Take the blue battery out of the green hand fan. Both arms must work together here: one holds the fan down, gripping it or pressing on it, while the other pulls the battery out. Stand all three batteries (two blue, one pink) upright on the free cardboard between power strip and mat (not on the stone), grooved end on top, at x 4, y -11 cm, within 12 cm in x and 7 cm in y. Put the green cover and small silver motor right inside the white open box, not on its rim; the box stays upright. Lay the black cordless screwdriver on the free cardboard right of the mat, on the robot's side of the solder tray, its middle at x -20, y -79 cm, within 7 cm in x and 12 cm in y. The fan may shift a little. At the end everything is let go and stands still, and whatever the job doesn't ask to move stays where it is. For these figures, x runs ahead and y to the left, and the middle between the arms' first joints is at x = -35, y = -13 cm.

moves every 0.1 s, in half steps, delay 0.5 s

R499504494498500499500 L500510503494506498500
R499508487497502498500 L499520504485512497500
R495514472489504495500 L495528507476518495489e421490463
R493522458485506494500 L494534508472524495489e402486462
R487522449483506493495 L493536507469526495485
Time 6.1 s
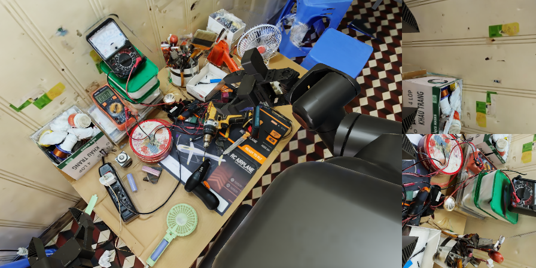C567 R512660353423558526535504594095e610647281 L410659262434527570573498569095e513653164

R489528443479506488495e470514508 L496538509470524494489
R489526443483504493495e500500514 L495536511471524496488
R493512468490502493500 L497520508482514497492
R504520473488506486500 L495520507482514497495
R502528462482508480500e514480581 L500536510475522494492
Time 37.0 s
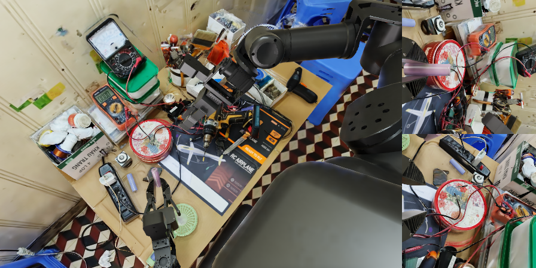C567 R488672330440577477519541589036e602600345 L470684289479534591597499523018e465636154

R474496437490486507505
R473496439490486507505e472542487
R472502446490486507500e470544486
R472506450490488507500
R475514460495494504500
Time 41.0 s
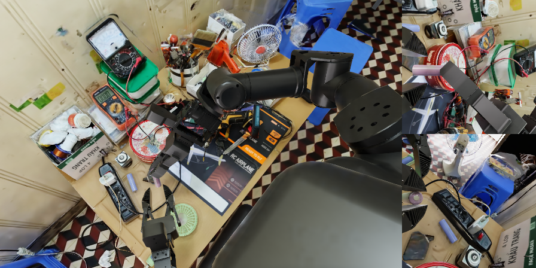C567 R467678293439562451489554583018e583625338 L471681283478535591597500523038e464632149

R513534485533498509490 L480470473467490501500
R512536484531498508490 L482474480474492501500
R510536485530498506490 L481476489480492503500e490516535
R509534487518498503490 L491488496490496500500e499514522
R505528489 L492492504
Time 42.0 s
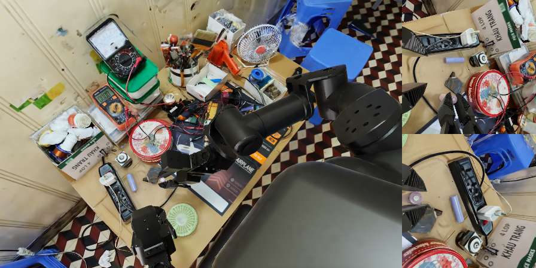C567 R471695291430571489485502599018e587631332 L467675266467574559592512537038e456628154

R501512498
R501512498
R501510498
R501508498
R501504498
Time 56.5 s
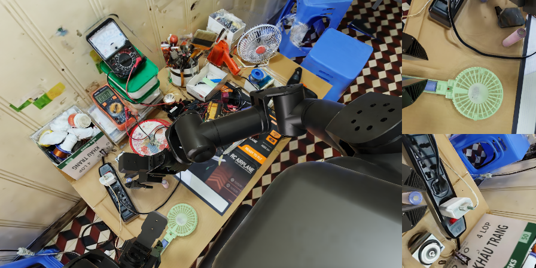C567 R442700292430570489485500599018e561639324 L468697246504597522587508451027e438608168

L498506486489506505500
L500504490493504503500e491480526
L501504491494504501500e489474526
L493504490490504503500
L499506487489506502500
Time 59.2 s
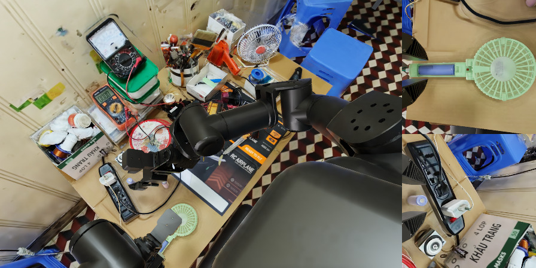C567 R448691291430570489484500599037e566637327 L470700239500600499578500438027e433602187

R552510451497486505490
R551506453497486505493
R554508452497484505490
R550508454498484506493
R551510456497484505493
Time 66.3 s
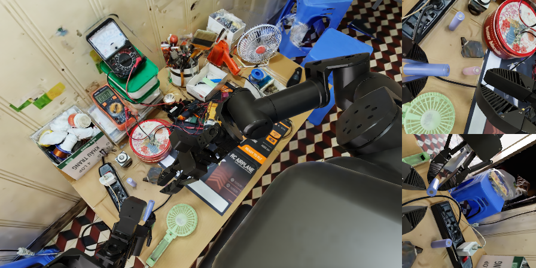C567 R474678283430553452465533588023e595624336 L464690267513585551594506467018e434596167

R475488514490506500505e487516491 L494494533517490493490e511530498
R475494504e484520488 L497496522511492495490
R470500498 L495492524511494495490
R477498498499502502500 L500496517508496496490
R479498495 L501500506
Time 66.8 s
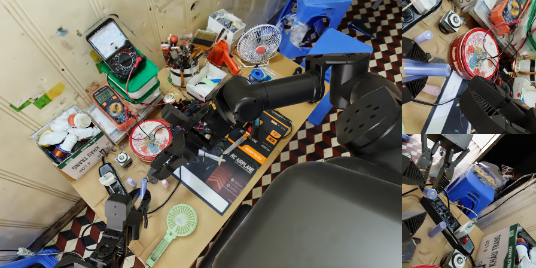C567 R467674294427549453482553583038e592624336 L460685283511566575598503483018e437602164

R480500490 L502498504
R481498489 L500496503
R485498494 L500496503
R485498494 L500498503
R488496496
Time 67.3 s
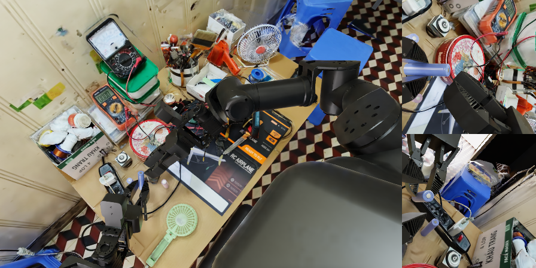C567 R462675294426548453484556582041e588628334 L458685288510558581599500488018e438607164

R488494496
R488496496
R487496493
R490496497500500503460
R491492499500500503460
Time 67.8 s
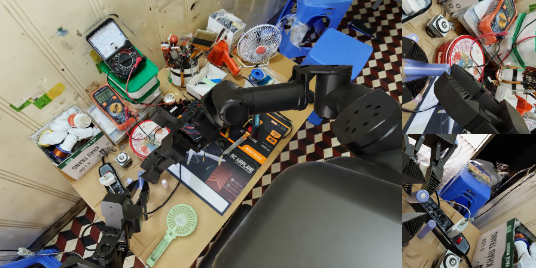C567 R459677292426548453484556581041e585630333 L458684288509558581599500488018e438607164

R493490500500500503469
R493492503502500501482
R493492503502500501482
R493492503500502503482
R496492502
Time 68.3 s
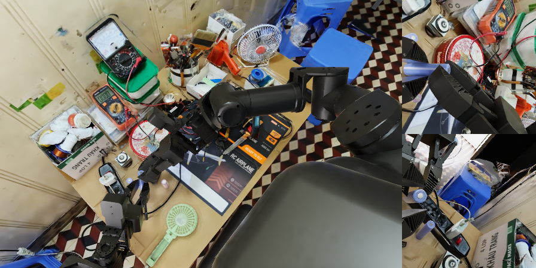C567 R458678291426548453484556581025e584631332 L458684288509558581599500489018e438607164

R496494502
R497494500
R497494500
R497494500
R497496500 L504500498
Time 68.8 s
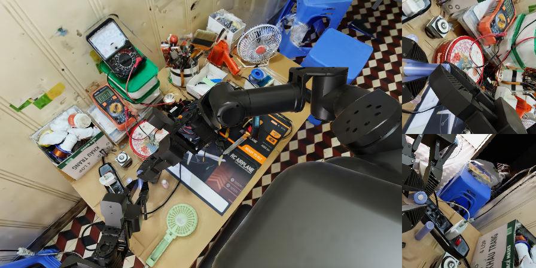C567 R457678291426548453484556582018e584631332 L458684288509558581599500489018e438607164

R497496500 L504500498
R497496500 L504502498
R497496500 L504502498498502499521
R497496500 L504500498498502499521
R497496500 L503500500500500500518
L497502498499498502507
R502502497 L493490483
R502502497 L490478469
R502506497504498498490 L483466456
R501510496508498499490 L482456450
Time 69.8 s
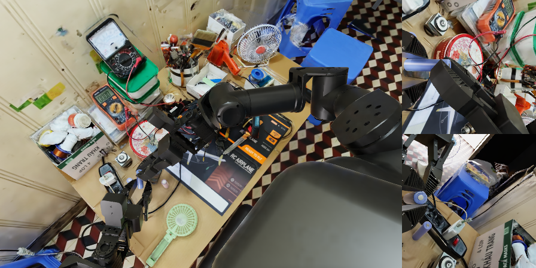C567 R457677292425547453484555582018e584631332 L459684288510558581599499488034e438607163

R499510494508500499490 L477454449
R501518491517500497490 L474456450
R501526488525498496490 L467456450
R500522483521498498490 L469462458
R499526484526498499490 L475484473
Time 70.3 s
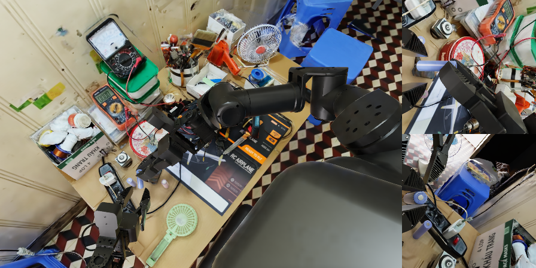C567 R457678292426549454484554583018e583632332 L458679281510558581599499488038e440603156

R500534486533500494490 L483504483
R500534480533498494490 L490508490
R498534479535498496490 L492506494
R500538483533498494490 L494500498
R501536478530498497490 L494500498
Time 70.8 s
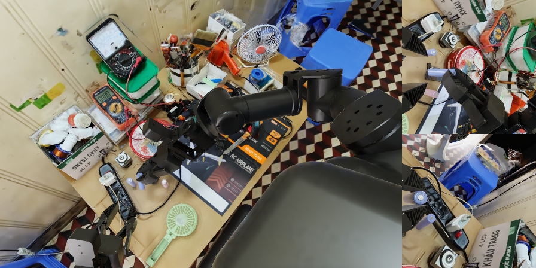C567 R456683290427558464485537592018e581633331 L452670269510558581599499488038e445594143

R501522488517498497490e487516481 L496500499
R503522490507498497490 L496500499
R500524500 L496500499
R503530495
R505524496501500498490
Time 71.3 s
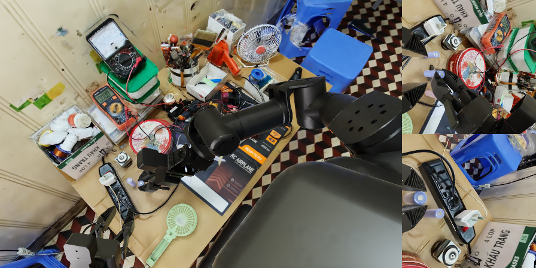C567 R456692287429569485486507599018e574637328 L451670267510558581599500488038e446594141

R505518496
R504516498
R504518498
R504518498
R502516497
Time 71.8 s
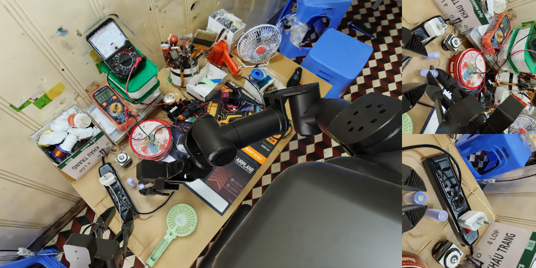C567 R455697286430571490486500599018e572639325 L451671267510558581599500488038e446594141

R504512498
R505512496
R504510498
R504506498
R502504497
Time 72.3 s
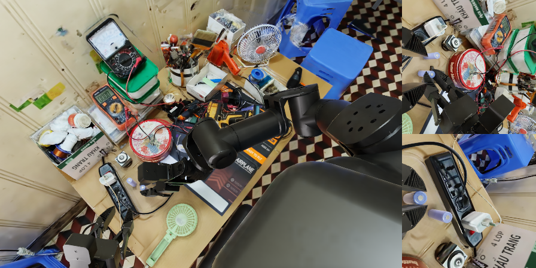C567 R455701286430571490486500599018e572640324 L450671267509558581599500488038e446594141

R504504498
R503504500
hold
hold
hold
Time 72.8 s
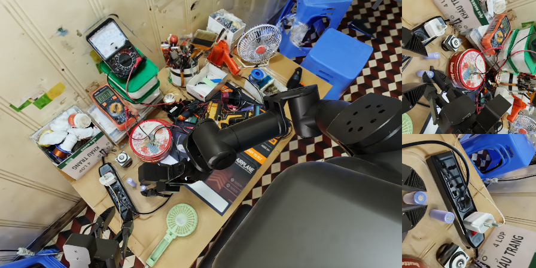C567 R455702286430571490486500599018e572640324 L450671267509558581599500489038e446594141

R503502500500500500520
R503502500500500500520
R503500500501500498518
R500498500500500500508
R503478500
R510460503
R510446510501500498500
R508438516502500494500
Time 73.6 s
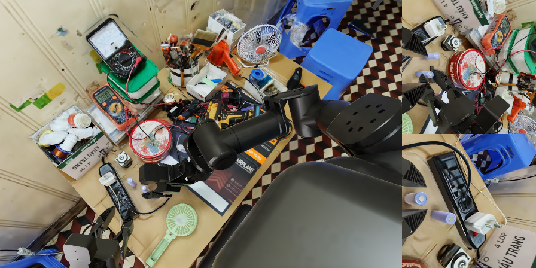C567 R456703286430571490486500599033e573640324 L450671267509558581599500489038e446594141

R484454530502502487500
R465476542504504481500
R452490550505506476500e409498487
R448498552503506475500e400488485
R447498550503508475505
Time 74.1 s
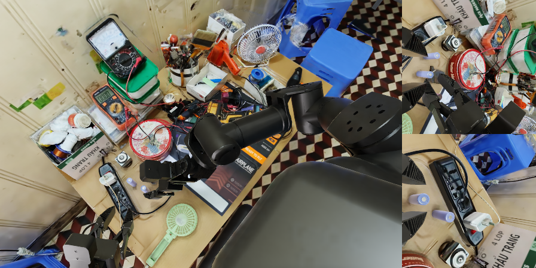C567 R459695286432573489486501599038e572638326 L450671267509558581599500489038e446594141

R449500554504508473505
R451500548504506473505
R455500546503504475500e406428504
R470500528502502484500e439438513
R477500535507504487500
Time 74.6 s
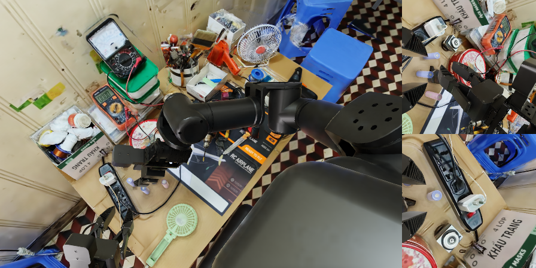C567 R450692296448585493489501599038e554635325 L450671267509558581599500489038e446594141

R481504523502502487500
R479498522501502488500
R484500523503502490500e458448497
R486500517504502491500e464450499
R493498517506500495500
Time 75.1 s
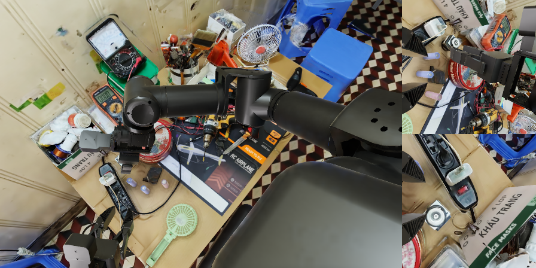C567 R440693306466594497493501600043e532623324 L450671267509558581599500489038e446594141

R496498509502500497500
R493500510501502496500
R490500510502502494500e474466491
R490498510e474462491
R492498519503500495500
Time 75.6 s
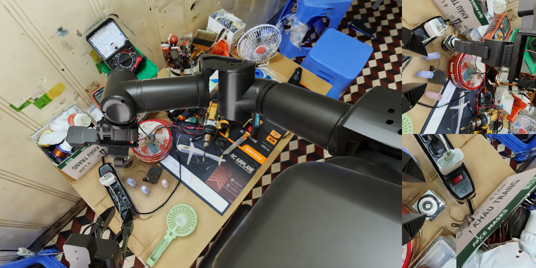C567 R436693310474597498495501600043e522612322 L450671267509558581599500489038e446594141

R497500510
R499498504
R502500504
hold
hold
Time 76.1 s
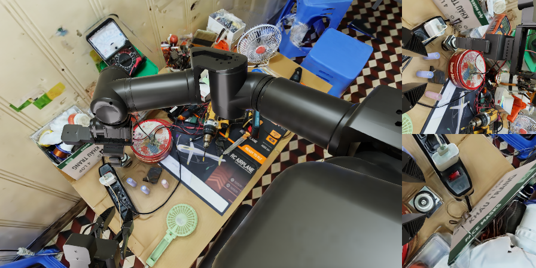C567 R434693312478598498496501600043e517606320 L450671267509558581599500489038e446594141

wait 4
R497514500
R494524501
R497522498
R498520499
R500520497
R501518496
R501516496
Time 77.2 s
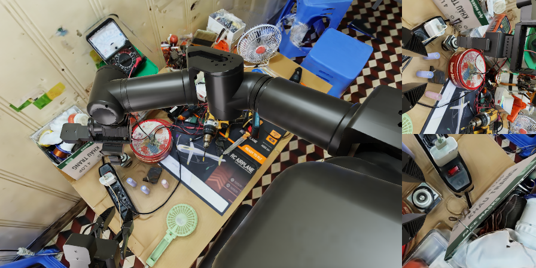C567 R433695313479598499496500600043e515605318 L450671267509558581599500489038e446594141

R498516496
R499514494
R501512496
R501514496
R501510496498500499468
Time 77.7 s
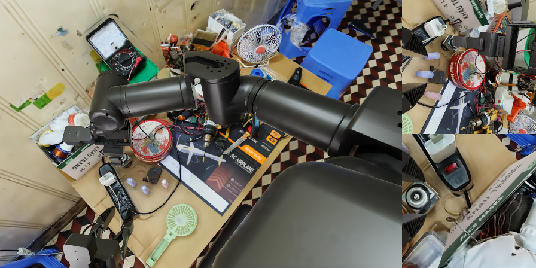C567 R433699313479598499496500600043e514606316 L450671267509558581599500489038e446594141

R501506496498500499468e497494498
R500502497500500500476
R500500500502500501482
R500500500500500500482
R499502494497500500482
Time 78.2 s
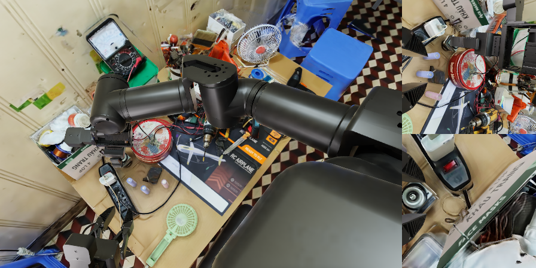C567 R432701313479598499496500600040e513606314 L450671267509558581599500489038e446594141

hold
hold
hold
hold
R501484498
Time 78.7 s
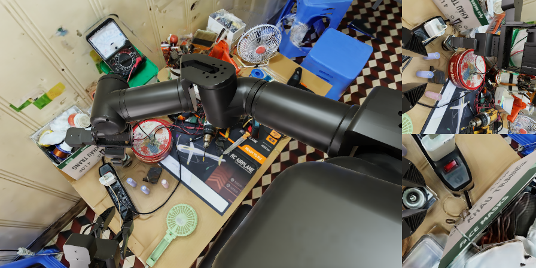C567 R432702313479598499496500600031e513606314 L450671267509558581599500489038e446594141

R501468498
R498434499
R496408499
R503396510
R512396518
R523398533502498501490
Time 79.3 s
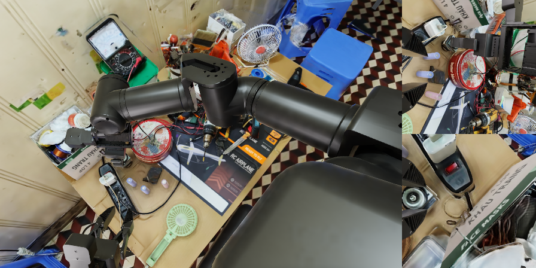C567 R433701313480598499496500600031e514605316 L450671267509558581599500489038e446594141

R528398540500496503490e532446552
R534414549e539444555
R538430557504496501490
R543454550
R539466545
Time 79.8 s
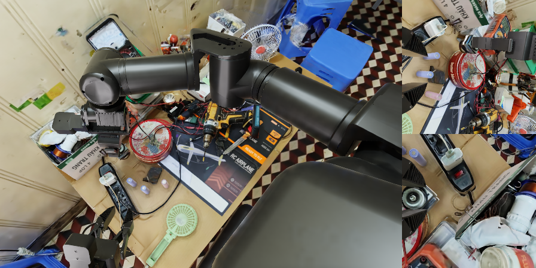C567 R437679315480598499496500600031e518599324 L450671267509558581599500489038e446594141

R541482546499498502490
R539490545500496503490e549472538
R542496547e550468536
R544496551503496500490
R543496550
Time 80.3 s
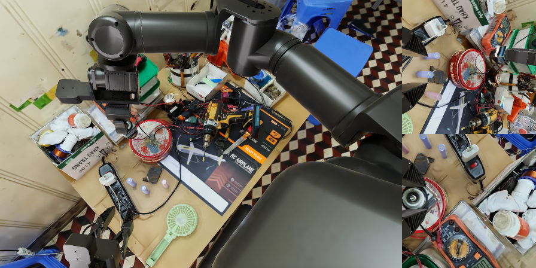C567 R447662327480598499493500600031e527589336 L450671267509558581599500489038e446594141

R542494547502496501490
R542496547e548472522
R542496547e548466519
R544494551503498500490
R544496551501496498490
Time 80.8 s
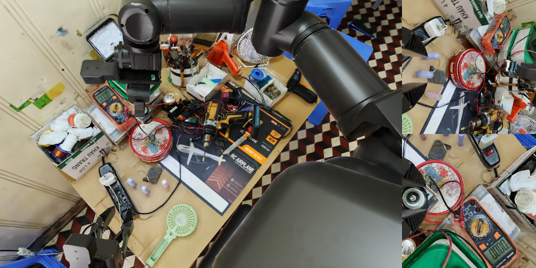C567 R458661339480598498491501600031e540584345 L450671267509558581599500489038e446594141

R541496546
R541496549
R541496549502498501490
R541496549e546478508
R542496547502496501490e545480505
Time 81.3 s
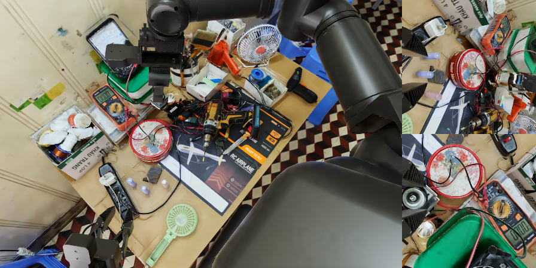C567 R470661351480598497489501599031e552580350 L450671267509558581599500489038e446594141

R544494551
R544496549
R541496549502498501490
R541496549502496501490
R542496547
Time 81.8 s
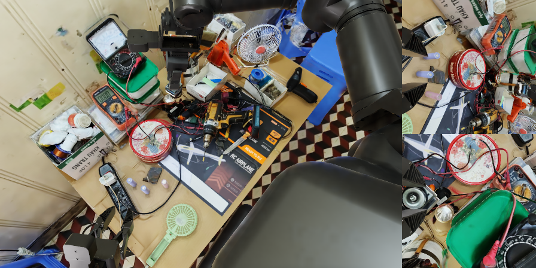C567 R481661363480598496486501599031e563577352 L450671267509558581599500489038e446594141

R541500546
R539502545500498500490
R534512539
R527520534502498501490
R520532524
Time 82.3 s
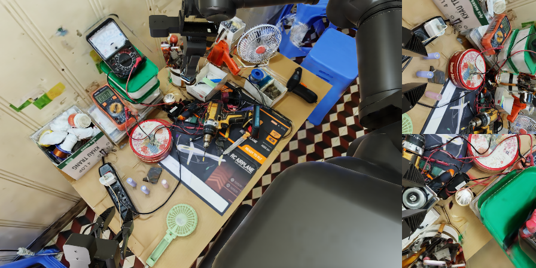C567 R493661376480598496483500599031e575575353 L450671267509558581599500489038e446594141

R517544517500498500490
R509554511
R507560507501498498490
R502564501e490536500
R502564501e490540500
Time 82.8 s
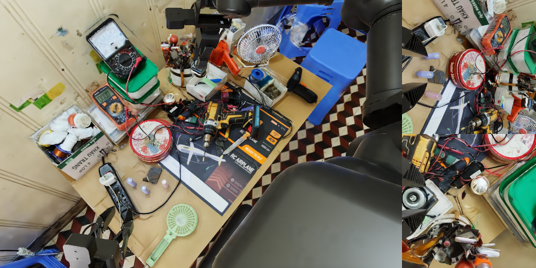C567 R500664384479598496481500598031e580576353 L450671267509558581599500489038e446594141

R500564500
R499560502
R500538500
R502530501
R498532503
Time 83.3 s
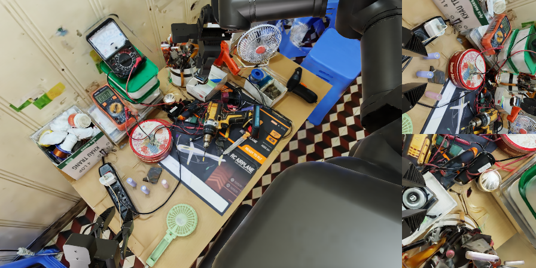C567 R502679386480598496479500598031e579582353 L450671267509558581599500489038e446594141

R499532502
R502524501
R502520501
R499518502
R499514502
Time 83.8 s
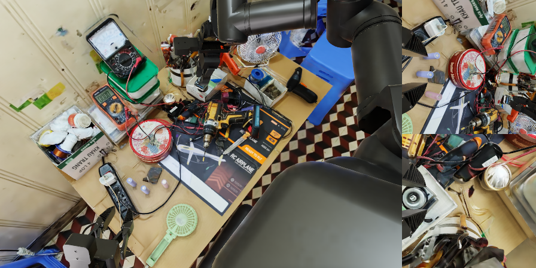C567 R502691386480598496479500598031e577588353 L450671267509558581599500489038e446594141

R499512502
R499512502
R499510502
R499508502
R499508502
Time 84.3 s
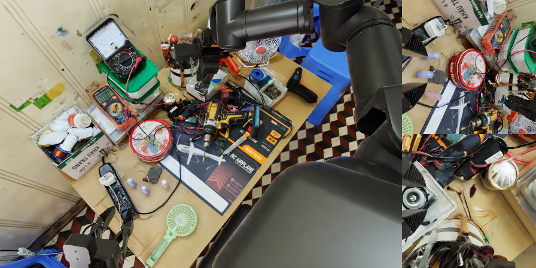C567 R502697386480598496479500598031e575591352 L450671267509558581599500489038e446594141

R499504502
hold
hold
hold
R497498500500498500514
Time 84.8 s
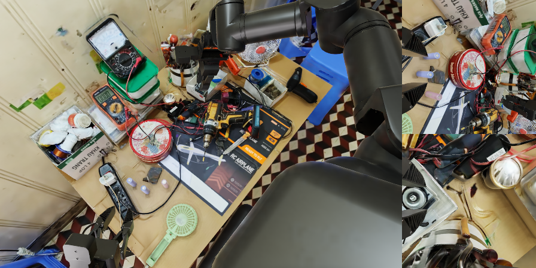C567 R502699386480598496479500598031e574592352 L450671267509558581599500489038e446594141

R497498500500498500511
R499498502500500500508
hold
R502480501
R503462500
R516434494
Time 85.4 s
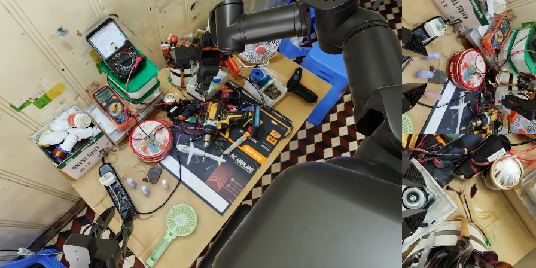C567 R502700386480598496479500598035e574592352 L450671267509558581599500489038e446594141

R532416486
R553416481
R567424472
R557446475
R536462481
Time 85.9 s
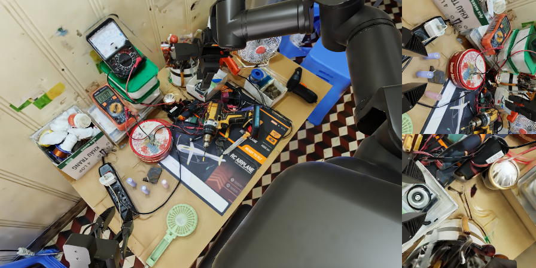C567 R503694386480598496479500598040e577590352 L450671267509558581599500489038e446594141

R517482490
R505496496
hold
hold
hold
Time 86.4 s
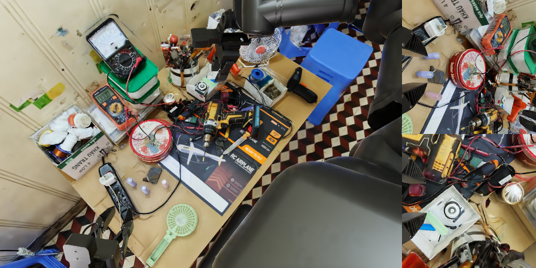C567 R517677381480598496479500598040e594582350 L450671267509558581599500489038e446594141

hold
hold
hold
hold
hold
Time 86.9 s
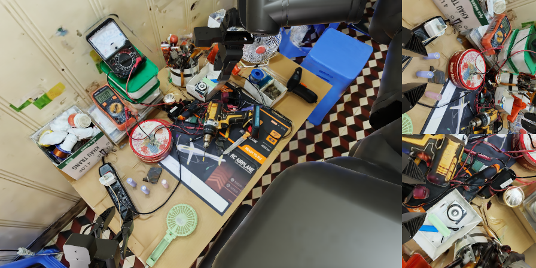C567 R518675381480598496479500598040e597582350 L450671267509558581599500489038e446594141

hold
hold
hold
hold
hold
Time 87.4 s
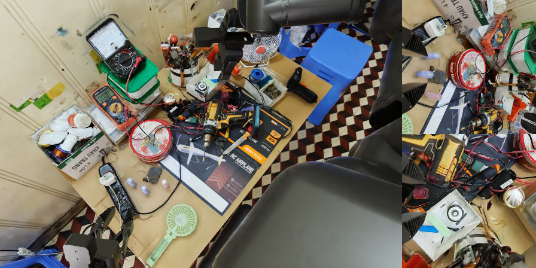C567 R518675380480598496479500598040e597582350 L450671267509558581599500489038e446594141

done
